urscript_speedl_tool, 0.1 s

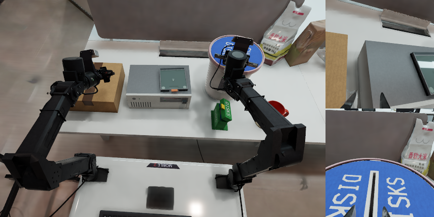R 320 549 639, 37 14 92, 93 -1 -38, 21. L -228 599 564, 36 50 79, 91 -36 -19, 23. Camera 864, 1 84 54, 100 -1 0

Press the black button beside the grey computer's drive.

speedl(in_tool([0.000, 0.000, 0.000, 0.00, 0.00, 0.00]), a=5) # right
rq_move(191) # right
speedl(in_tool([0.000, 0.000, 0.000, 0.00, 0.00, 0.00]), a=5) # left
rq_move(185) # left
